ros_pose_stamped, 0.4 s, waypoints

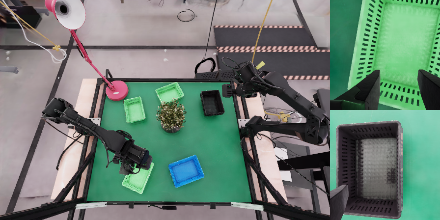R 160 -325 190, 31 23 -92, 10 -97 -21, 78. L -198 156 113, -36 -14 -92, 17 96 -21, 31. Camera -251 7 922, 40 2 -92, 1 -100 -1
right_pose: {position: {x: 0.1598, y: -0.3255, z: 0.1905}, orientation: {x: -0.980, y: -0.034, z: -0.161, w: 0.113}}
right_gripper: {position: 0.0778}
left_pose: {position: {x: -0.1984, y: 0.1560, z: 0.1134}, orientation: {x: -0.106, y: -0.975, z: 0.090, w: 0.175}}
left_gripper: {position: 0.0306}

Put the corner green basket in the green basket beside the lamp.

right_pose: {position: {x: 0.1599, y: -0.3253, z: 0.1906}, orientation: {x: -0.980, y: -0.034, z: -0.161, w: 0.113}}
right_gripper: {position: 0.0786}
left_pose: {position: {x: -0.1972, y: 0.2086, z: 0.0926}, orientation: {x: -0.191, y: -0.961, z: 0.070, w: 0.184}}
left_gripper: {position: 0.0313}
